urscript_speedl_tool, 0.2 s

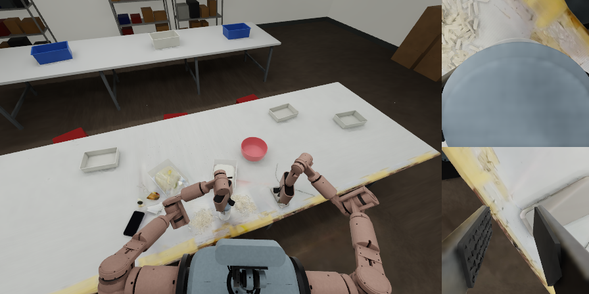R 373 1054 495, 0 100 0, 19 0 98, 33. L 46 1065 444, 12 99 -7, -46 -1 -89, 69. Camera 1206, 1 76 65, 100 -2 0

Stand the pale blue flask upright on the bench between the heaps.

speedl(in_tool([0.000, 0.000, 0.000, 0.00, 0.00, 0.00]), a=5) # right
rq_move(151) # right
speedl(in_tool([-0.003, 0.006, 0.025, 0.00, 0.00, 0.00]), a=5) # left
rq_move(73) # left
